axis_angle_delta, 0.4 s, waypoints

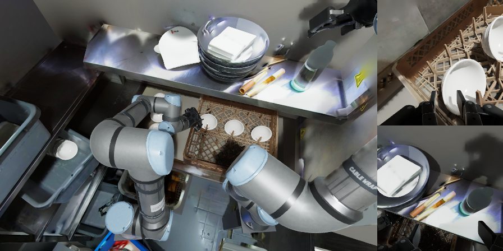R 373 -356 746, 51 -1 -86, 2 -100 3, 88. L 524 -63 118, 56 -60 -58, -83 -44 -35, 36. Camera -86 38 1063, 51 -3 -86, -5 -100 0

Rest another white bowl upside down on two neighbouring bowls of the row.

right gripper: 8.8
left position: 2.2 -2.3 -2.1; rotation: 0.12 0.62 0.77 0.2; gripper: 2.0
